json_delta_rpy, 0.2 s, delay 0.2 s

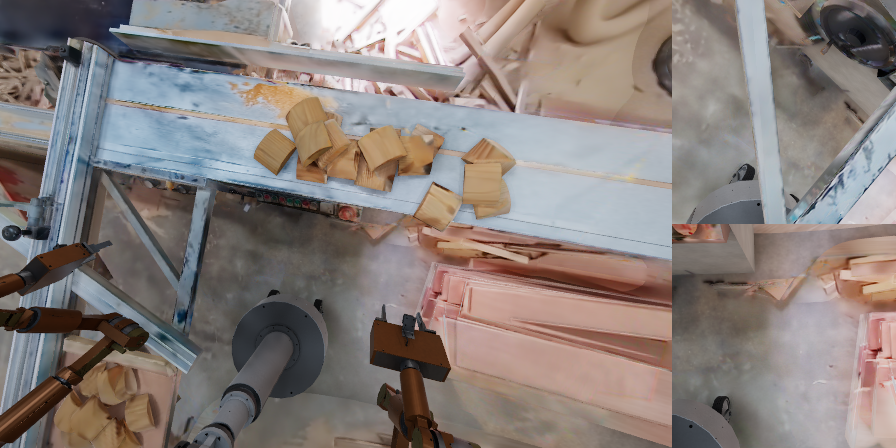R 552 -463 137, 38 0 -93, -1 -100 0, 84. L 538 453 124, 32 0 -95, 64 -74 22, 84. Base. Head 0 34. Camera 755 -302 762, 0 8 -100, 18 -98 -8

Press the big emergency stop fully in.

{"right": {"grip": 0.99}, "left": {"grip": 0.99}, "base": {"forward": 7.0, "left": -6.9, "turn_left": 0.0}}
